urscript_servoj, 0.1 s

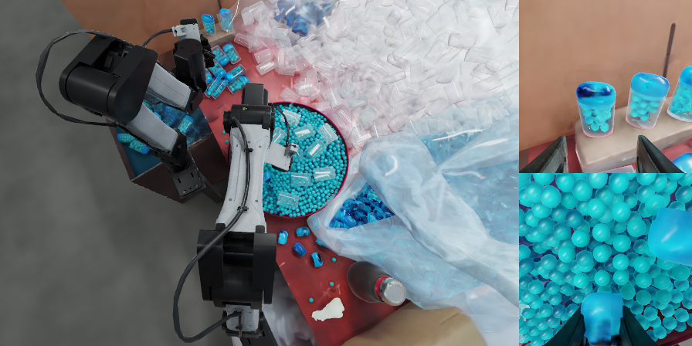R joints 60 117 97 -68 -2 99, 193 119 78, -1 4 -100, -62 -78 -2, 21. L joints 42 85 12 58 -29 -7, 197 520 104, 30 93 -23, 95 -31 0, 45. Camera 118 -70 723, 11 22 -97, 89 -45 0
servoj([1.0511, 2.0500, 1.6914, -1.1836, -0.0300, 1.7291]) # right
rq_move(200) # right
servoj([0.7346, 1.4919, 0.2135, 1.0170, -0.5047, -0.1233]) # left
rq_move(138) # left

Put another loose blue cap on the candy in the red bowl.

servoj([1.0618, 2.0781, 1.6920, -1.1851, -0.0133, 1.7478]) # right
rq_move(214) # right
